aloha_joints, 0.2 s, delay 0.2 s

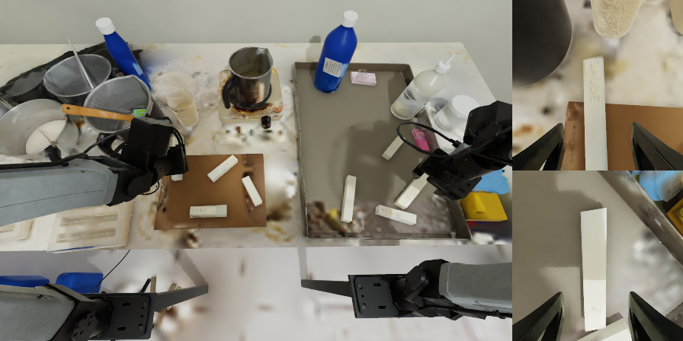R joints -25 90 45 -34 5 23, 242 -451 67, 12 -16 -98, -77 -64 1, 55. L joints -23 97 39 4 -18 -22, 357 198 68, 64 3 -77, 5 -100 0, 58. Camera 53 -4 599, 42 -3 -91, -6 -100 0
[-0.395, 1.700, 0.679, 0.077, -0.306, -0.388, 0.59, -0.429, 1.572, 0.784, -0.601, 0.084, 0.400, 0.56]

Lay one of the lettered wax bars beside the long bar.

[-0.367, 1.857, 0.674, 0.252, -0.296, -0.374, 0.59, -0.429, 1.572, 0.784, -0.605, 0.084, 0.400, 0.57]
